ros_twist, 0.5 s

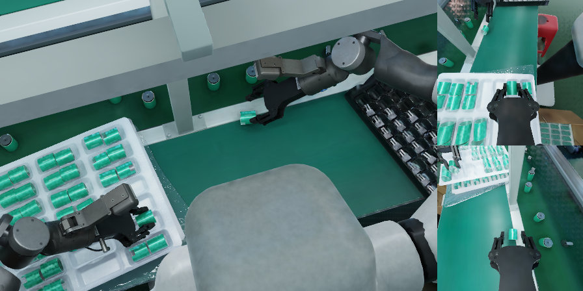R 399 -133 26, 11 71 -70, 99 -14 1, 47. L 223 154 48, 10 -71 -69, -99 -16 2, 28. Camera -13 71 1050, 32 -10 -94, -29 -96 0

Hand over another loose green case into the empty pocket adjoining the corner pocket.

right_twist: {linear: {x: 0.001, y: 0.001, z: -0.015}, angular: {x: 0.00, y: 0.01, z: -0.03}}
right_gripper: {position: 0.042}
left_twist: {linear: {x: -0.002, y: -0.002, z: -0.006}, angular: {x: -0.03, y: -0.01, z: 0.00}}
left_gripper: {position: 0.017}
